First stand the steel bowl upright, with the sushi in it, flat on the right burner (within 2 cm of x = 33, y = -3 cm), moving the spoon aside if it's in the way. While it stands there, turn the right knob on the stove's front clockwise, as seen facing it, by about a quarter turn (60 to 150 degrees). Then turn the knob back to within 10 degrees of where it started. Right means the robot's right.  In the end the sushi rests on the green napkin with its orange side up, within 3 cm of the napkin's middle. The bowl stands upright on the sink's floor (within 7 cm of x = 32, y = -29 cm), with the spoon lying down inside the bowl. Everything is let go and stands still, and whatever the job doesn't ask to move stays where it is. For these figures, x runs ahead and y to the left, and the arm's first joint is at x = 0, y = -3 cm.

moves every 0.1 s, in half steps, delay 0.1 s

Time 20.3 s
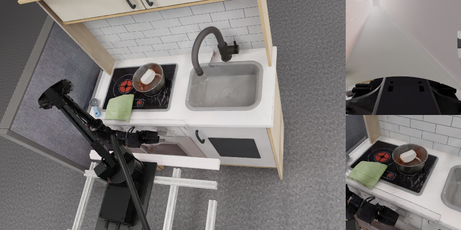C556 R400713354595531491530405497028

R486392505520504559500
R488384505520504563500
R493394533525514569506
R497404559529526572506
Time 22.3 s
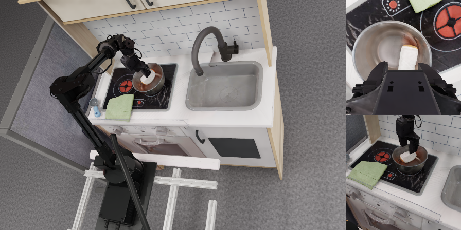C556 R397694407500600498577499436042

hold
hold
hold
R501520498
R503540497
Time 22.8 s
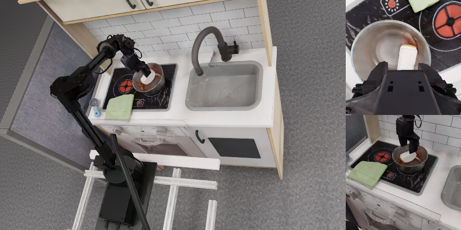C556 R397695408500600500577500436042

R502544492
R501538488
R501534490
R501536490
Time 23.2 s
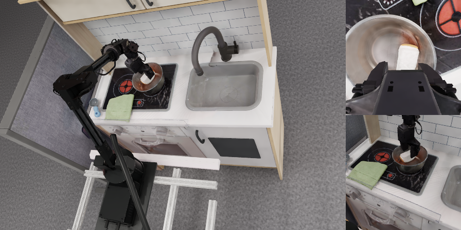C556 R397701409500600502577501436042

R500524492496502501475
R500512492496500501475
R500504492498500501486
R500502494498500501493
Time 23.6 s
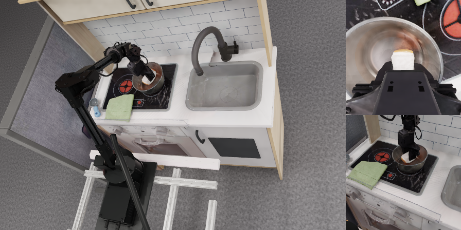C556 R397704409500600501577501436026

R500502494498500499493
R502502494498502499493
R501464496
R501426498
R503404503
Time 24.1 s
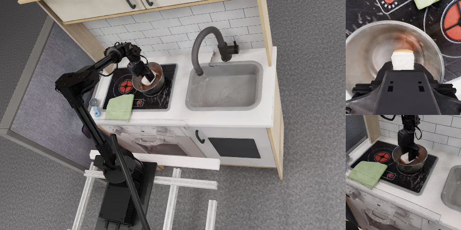C556 R397701406498600495577499436026

R504396509
R504432509
R505472505
R502492501
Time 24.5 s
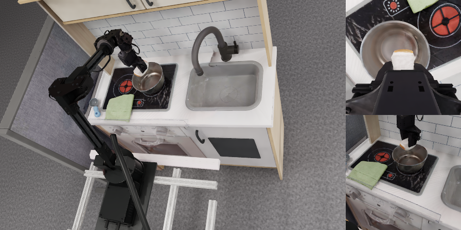C556 R397689407498600498577500436026

R502492501
R500492500
R502494499
R502494501
R499496502
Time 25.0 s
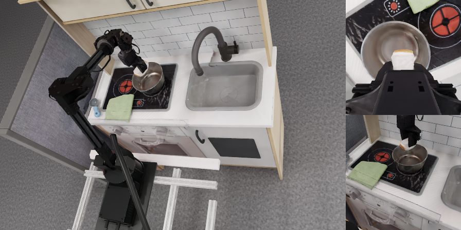C556 R397689407498600498577500436026

R500496500
hold
hold
hold
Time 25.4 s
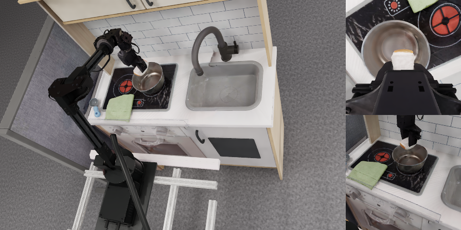C556 R397688407498600498577500436026

hold
R463500476500490500490
R425502453500480500490
R405500444500476500490
R397502444502474501490
R403518445502476501490
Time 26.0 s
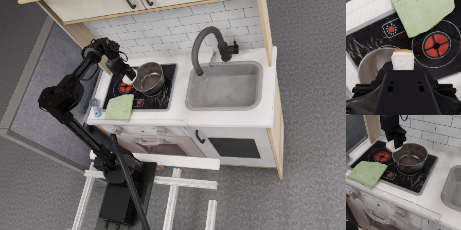C556 R383687398499600498584500446026

R406530448502480501490
R416544451500482500490
R423552455500482500490
R449556468500488500490
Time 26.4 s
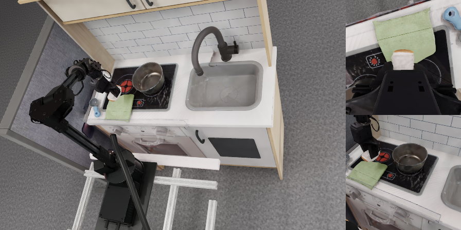C556 R367694389499600499590500455026

R470556480500494500490
R486546490
R492540492
R495524495498498499518
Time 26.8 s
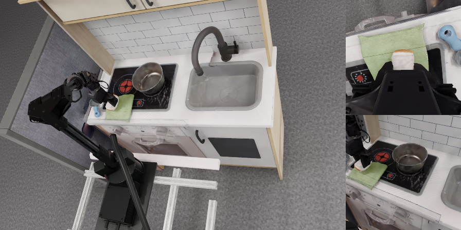C556 R363701387499600501591501458026

R496514493496500499518
R497508495498500501512
R497508495
R497508495
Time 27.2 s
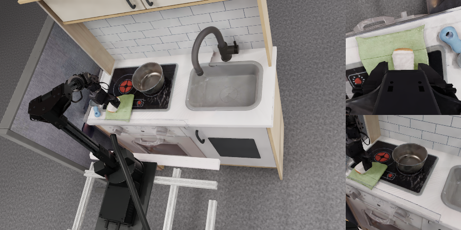C556 R363702387499600500591501458042

R499508496
R499508496
R500504500472500511500
R501500502446500523500
R505498512439504527500
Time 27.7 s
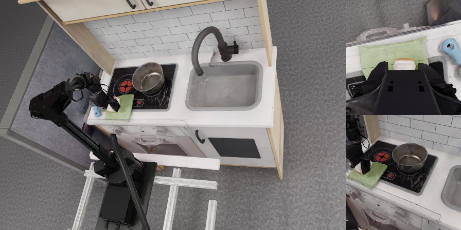C556 R362703384492598480592499460042

R510500511437504527500
R510502511439504525500
R510504511441504526500
R508504508441504526500
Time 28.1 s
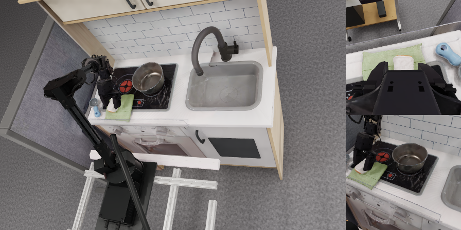C556 R362702385475576440591498459042

R508506508441502526500
R506506508441502528500
R506506508441502528500
R506506508465502516500
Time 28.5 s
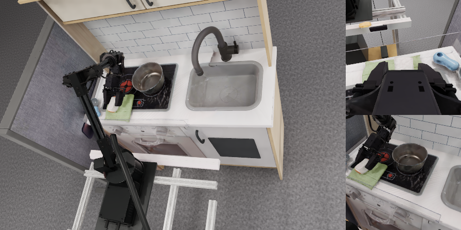C556 R363701386463538415591498459042

R503506505490500506500
hold
R501494502
R501496502
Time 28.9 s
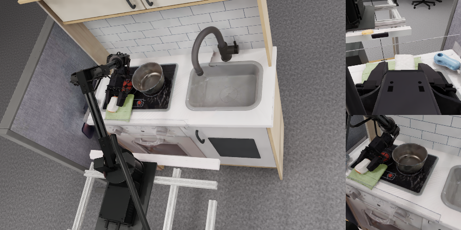C556 R363703386462533414591497459042

R501494502
R501496504
hold
hold
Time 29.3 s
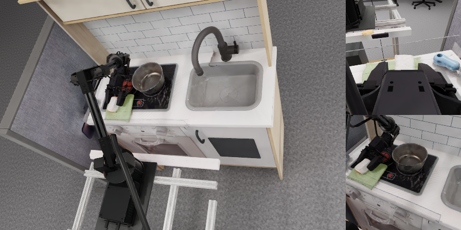C556 R363703387462533414591498459042

hold
R500500500500502500475
R500500500500500500475
R500500500501500498486
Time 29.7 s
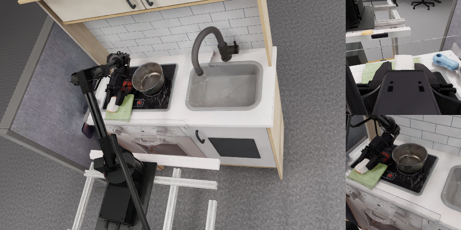C556 R363702387462533414591498459026

R500500500501500498492
R500500500500500500492
R501500498500500500492
R500476500493508480490
R501452498484516459490
R500454500475526438490
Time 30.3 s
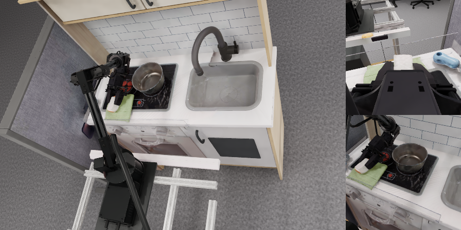C556 R364699387462533414587482455026

R499466502470534420490
R500478500469536415490
R502480499467536415490
R503484497465536414490
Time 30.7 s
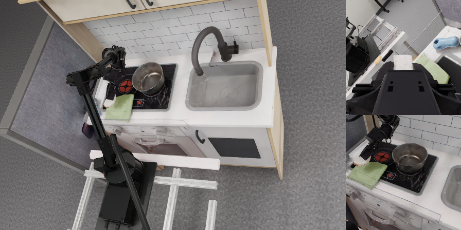C556 R363694388462537415543426448026

R502490494464536416490
R503494495462538416490
R505496495463538414490
R506500493462536416490
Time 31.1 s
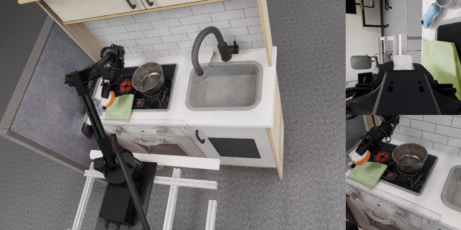C556 R363693388461537416473408472026

R506504493462536416490
R503510495460534415490
R503514497456532416490
R503520497454532417490
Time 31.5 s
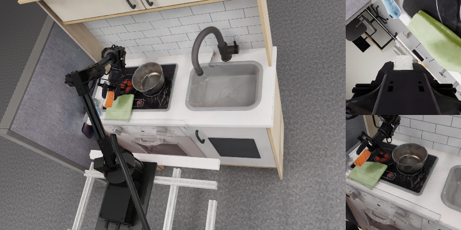C556 R364694387462536415420441511026

R503522497451532419490
R503524497463524438490
R502526499475516460490
R501526498484512473490
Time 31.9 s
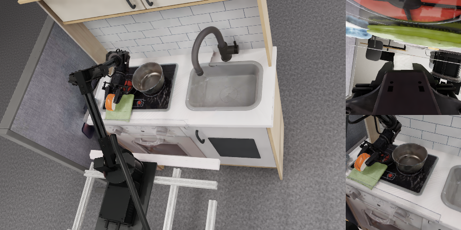C556 R364698386462529412408491537026

R500528500491508481490
R500518500495504488490
R499510502
hold
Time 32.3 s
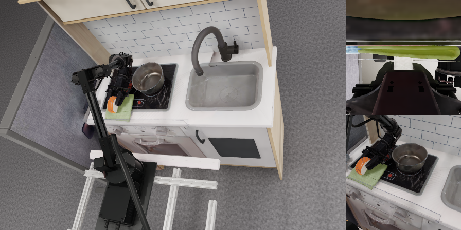C556 R364701385461527412408500540026

R499504502
R500504500
R500504500
R500504500
hold
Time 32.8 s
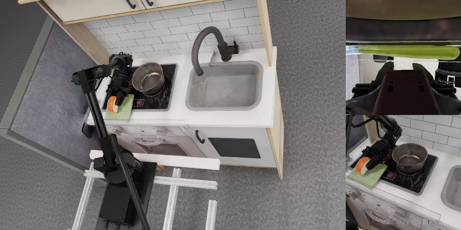C556 R364701386461527412409501540026

hold
hold
R498500499500500500514
R500500500500500500508
hold
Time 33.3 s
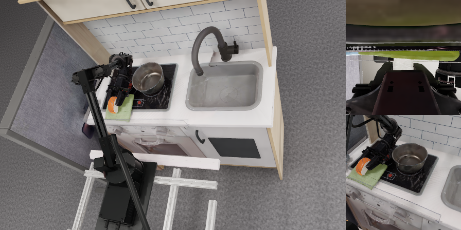C556 R364701386461527412409501540035

hold
hold
hold
hold
R500498500500500500514
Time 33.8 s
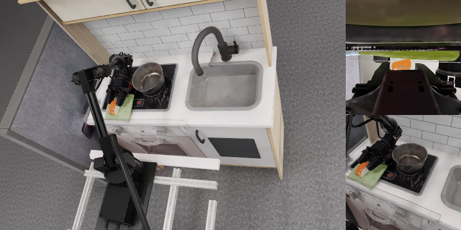C556 R364701386461527412409501540034

R500496500500500500514
R503472505502500501508
R504448509504500499500
R517434515532500488500
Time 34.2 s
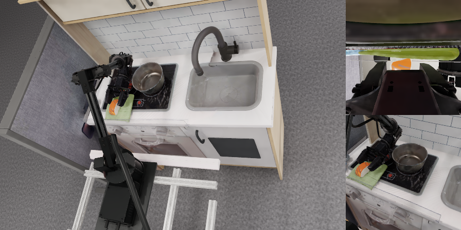C556 R365699386462528412409502540047

R532424521559500479500
R567446522571498482496
R596476521571496488500
R612492521569496491493
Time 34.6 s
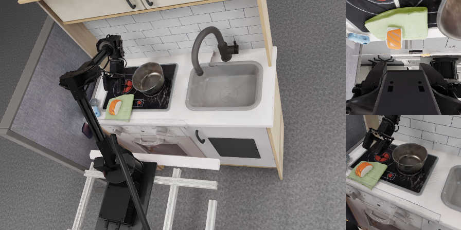C556 R376690393470570435407494537044

R619498521567498491494
R620494524567498489492
R622494522567498489495
R611496517565498490493
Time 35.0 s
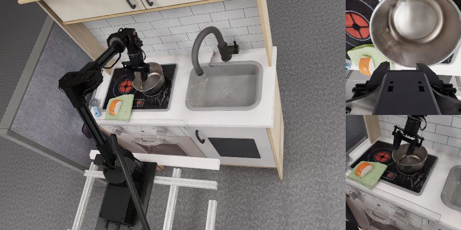C556 R399691399477594476405484527035

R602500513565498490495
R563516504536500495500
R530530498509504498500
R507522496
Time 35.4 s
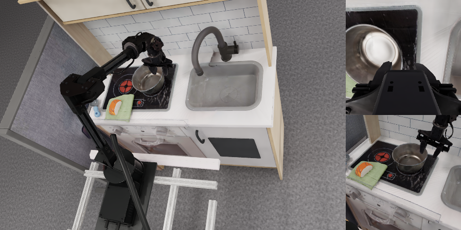C556 R415692402484599506404483522030

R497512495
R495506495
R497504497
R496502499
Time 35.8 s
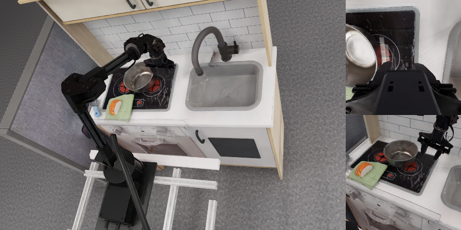C556 R415693401484599505404483522030

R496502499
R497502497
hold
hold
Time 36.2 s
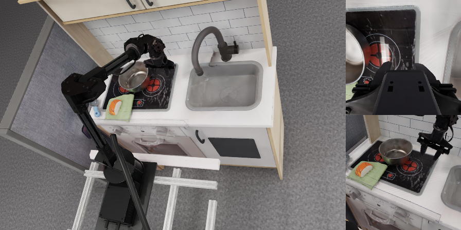C556 R414694401483599504404483522030

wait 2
R456492517
R411482539
R405496539
R424512529
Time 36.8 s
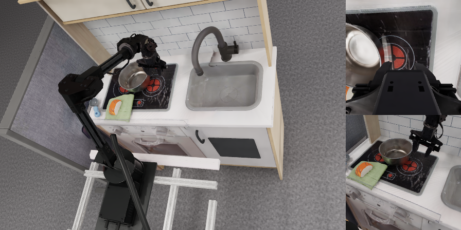C556 R402694405482598502404482521030

R463510515
R488502505
R497500503
hold
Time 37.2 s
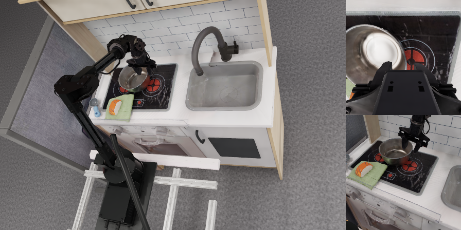C556 R398694407483598503404483520030

R498514501500504500500
R496528501
R496534499
R493536496
R495524495496500501470
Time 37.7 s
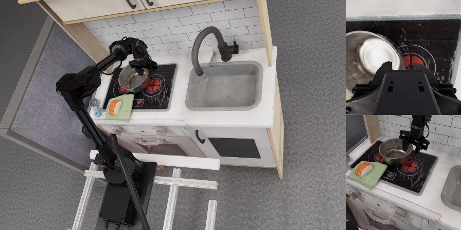C556 R398700408484598506404483522030

R497508497498500501470
R496502499499498502485
hold
hold
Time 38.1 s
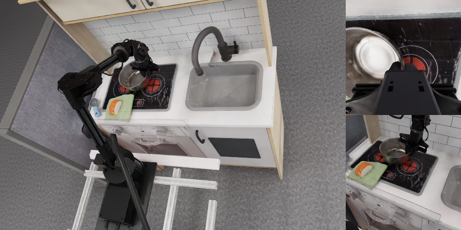C556 R398701408483598505404482523006

hold
R500476500
R502454501
R504440501
R509432506
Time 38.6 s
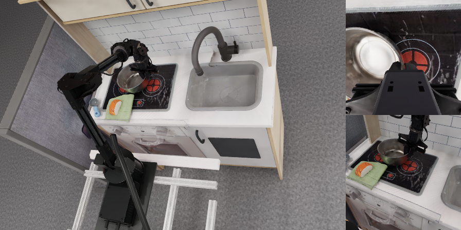C556 R397698406480598500404481522006

R508450508505502497496
R507474506
R504490501
R506490502
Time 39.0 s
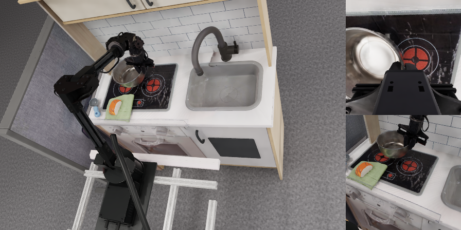C556 R397693407481598502404481522006

R506490502
R504490501
R502492501
hold
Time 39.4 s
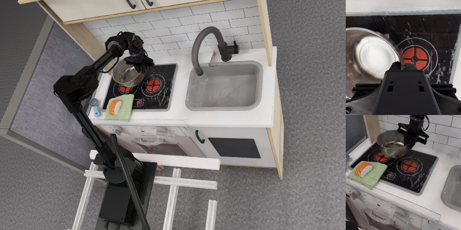C556 R397692407481598502404481522006

hold
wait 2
R535500470
R572502438
R595500424
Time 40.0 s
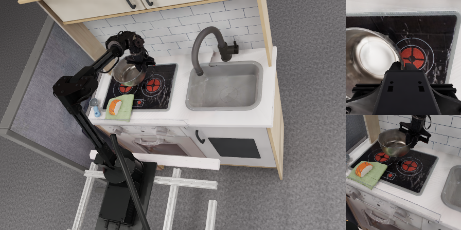C556 R403690403482598504404481520006

R596506418
R594504419
R594504419
R594504419
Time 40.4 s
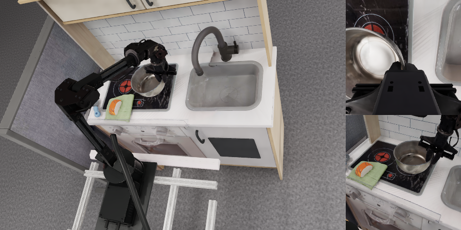C556 R421690388482598504404482520006

R592504417
R591508421
R596508428
R602512442
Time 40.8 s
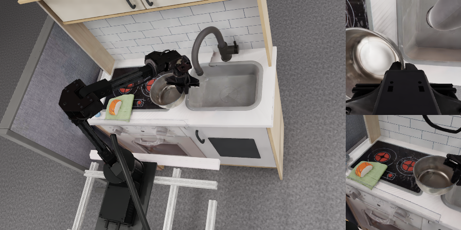C556 R439690373483598505404482521006

R611516455
R610522475
R608524489
R602532515
